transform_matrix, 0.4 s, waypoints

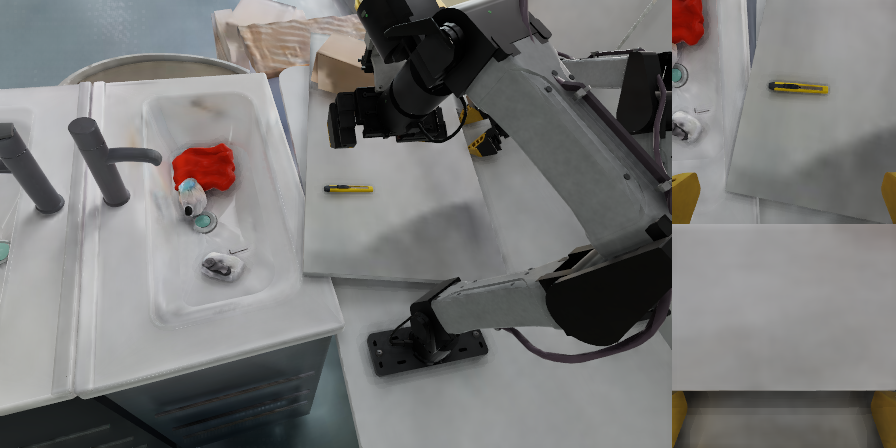R 489 -97 13, 14 70 -70, 98 -21 -1, 94. L 238 269 274, 48 2 -88, 0 -100 -2, 94. Camera -171 467 663, 55 -22 -81, -22 -97 11
right matrix: 0.154 0.979 0.136 0.489 0.687 -0.205 0.697 -0.097 0.710 -0.014 -0.704 0.013; gripper: 0.094
left matrix: 0.879 0.004 0.478 0.238 -0.004 -1.000 0.016 0.269 0.478 -0.016 -0.878 0.274; gripper: 0.094

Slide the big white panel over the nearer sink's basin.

right matrix: 0.081 0.995 0.064 0.489 0.637 -0.101 0.764 -0.035 0.767 -0.021 -0.642 0.015
left matrix: 0.879 0.004 0.477 0.238 -0.004 -1.000 0.015 0.269 0.477 -0.015 -0.879 0.274
